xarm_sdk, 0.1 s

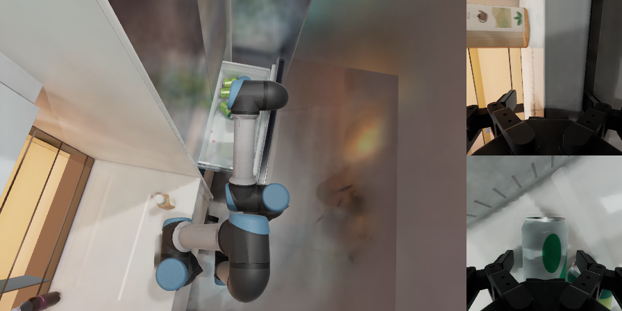R 572 -523 571, -6 2 -100, -21 98 4, 85. L 153 157 755, 70 66 -27, -19 -18 -96, 85. Camera -15 -25 2083, 24 -17 -96, -58 -81 0
right.set_servo_cartesian([572.0, -523.5, 571.2, 177.9, -3.2, -168.0])
right.set_gripper_position(849)
left.set_servo_cartesian([152.7, 157.1, 755.1, -105.4, -0.1, -46.5])
left.set_gripper_position(850)

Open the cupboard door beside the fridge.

right.set_servo_cartesian([570.7, -523.6, 561.1, 177.9, -3.2, -168.0])
right.set_gripper_position(450)
left.set_servo_cartesian([155.6, 158.8, 751.0, -105.3, -0.1, -46.5])
